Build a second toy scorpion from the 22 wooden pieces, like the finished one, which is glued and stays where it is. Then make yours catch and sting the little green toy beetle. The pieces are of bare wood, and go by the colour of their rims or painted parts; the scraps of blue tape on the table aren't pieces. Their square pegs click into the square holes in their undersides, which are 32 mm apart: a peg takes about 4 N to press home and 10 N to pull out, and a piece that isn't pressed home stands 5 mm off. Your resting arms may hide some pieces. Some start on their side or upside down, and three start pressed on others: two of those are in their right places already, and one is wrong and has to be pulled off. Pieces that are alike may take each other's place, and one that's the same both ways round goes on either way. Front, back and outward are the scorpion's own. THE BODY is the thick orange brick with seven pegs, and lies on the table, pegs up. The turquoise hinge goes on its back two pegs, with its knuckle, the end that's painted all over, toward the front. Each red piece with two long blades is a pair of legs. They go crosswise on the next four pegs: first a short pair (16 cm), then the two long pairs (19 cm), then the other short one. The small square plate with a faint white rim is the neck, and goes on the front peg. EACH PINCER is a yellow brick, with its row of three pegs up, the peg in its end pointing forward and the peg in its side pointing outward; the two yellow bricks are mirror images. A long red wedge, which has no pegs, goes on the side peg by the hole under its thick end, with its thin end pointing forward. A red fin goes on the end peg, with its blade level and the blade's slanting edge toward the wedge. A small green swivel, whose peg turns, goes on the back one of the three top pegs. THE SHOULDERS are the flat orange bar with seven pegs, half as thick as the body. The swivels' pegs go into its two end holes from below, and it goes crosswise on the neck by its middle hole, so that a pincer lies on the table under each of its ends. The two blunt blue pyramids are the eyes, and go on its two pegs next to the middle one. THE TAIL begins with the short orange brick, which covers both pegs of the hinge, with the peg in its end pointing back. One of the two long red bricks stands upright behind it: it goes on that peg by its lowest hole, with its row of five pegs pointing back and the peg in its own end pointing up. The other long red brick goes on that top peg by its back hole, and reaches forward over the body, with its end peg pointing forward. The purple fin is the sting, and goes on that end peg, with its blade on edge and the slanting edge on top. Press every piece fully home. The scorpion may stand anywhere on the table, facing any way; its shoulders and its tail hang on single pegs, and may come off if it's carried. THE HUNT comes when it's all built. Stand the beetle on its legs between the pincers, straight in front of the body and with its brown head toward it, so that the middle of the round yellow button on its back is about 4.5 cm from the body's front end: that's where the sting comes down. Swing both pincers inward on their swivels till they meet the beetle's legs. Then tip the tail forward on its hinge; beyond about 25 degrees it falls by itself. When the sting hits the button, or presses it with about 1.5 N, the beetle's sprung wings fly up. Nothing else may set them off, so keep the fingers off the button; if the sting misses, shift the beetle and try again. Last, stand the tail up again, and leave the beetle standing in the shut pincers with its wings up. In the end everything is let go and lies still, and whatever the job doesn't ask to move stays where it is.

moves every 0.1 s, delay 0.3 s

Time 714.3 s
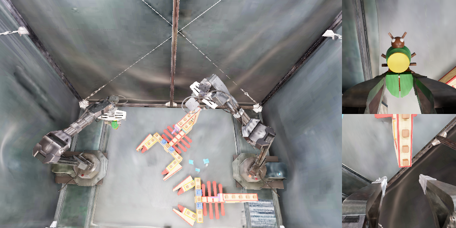C564 R541722368493600505433491573048 L423777365498600497400498499036

R538492477495501501500 L515484460500513500490
R535501478493500499500 L513497459500513499490
R523504487495500499500 L507501471499509500490
R519513485493500498500 L503510472499509500490
R520520482490499498500 L501517469499510501490
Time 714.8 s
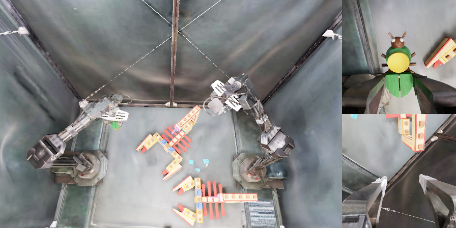C564 R558706358483598507434484573048 L429760354498600497401498513036

R524524477488499499500 L502522463499512500490
R517518486491499499500 L502516473499509500490
R507521486490498501500 L500518475499509500490
R500528484488495502500 L499522472500511500490
R499532481486494504500 L499528466500513501490
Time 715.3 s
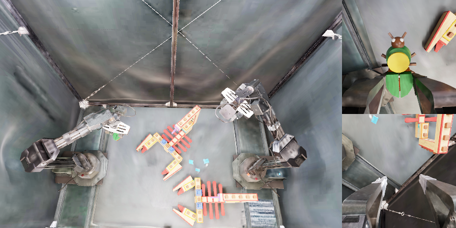C564 R569710348483599497433491573048 L431764341497600497404498529036

R498524488490497503500 L500519476500509501490
R493524488489497504500 L505520477499511501490
R488527486487495506500 L508523475499513500490
R487528486487495507500 L510524473499515500490
R486526487487496508500 L520519479499513501490
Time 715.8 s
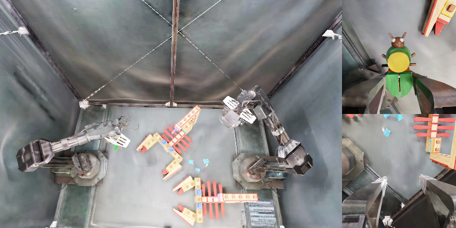C564 R570717341478596483428496570048 L432773330497600497410498543036

R483524488487497509500 L530514486500510501490
R482525488487497509500 L538511488500510500490
R487518493491498506500 L528506492500507499490
R485516493491499507500 L529503496500504499490
R482518492489500509500 L535502499500503499490
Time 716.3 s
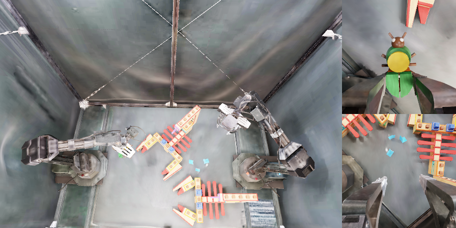C564 R564726334468589467424497564048 L440780322496600498420498560036

R479519492488500510500 L541502498500504499490
R476520493487501511500 L542504498500504499490
R473520493486502512500 L543505498500503499490
R476519495487502510500 L536505498500503498490
R474519497486504511500 L536506498500503498490
